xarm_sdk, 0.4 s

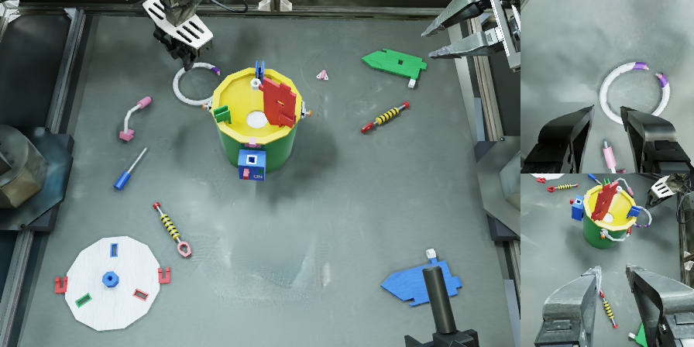R 90 -218 304, -2 80 -59, 94 21 26, 24. L 262 184 45, 0 0 -100, -67 -75 0, 32. Camera -374 3 836, 44 2 -90, 3 -100 -1
right.set_servo_cartesian([90.3, -218.3, 304.3, 156.4, -49.6, 121.2])
right.set_gripper_position(323)
left.set_servo_cartesian([262.1, 184.1, 45.3, -179.9, 0.3, -41.8])
left.set_gripper_position(433)

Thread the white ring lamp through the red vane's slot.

right.set_servo_cartesian([95.5, -218.3, 309.3, 158.2, -49.1, 118.9])
right.set_gripper_position(328)
left.set_servo_cartesian([265.2, 187.0, 45.6, -179.9, -0.2, -41.3])
left.set_gripper_position(435)
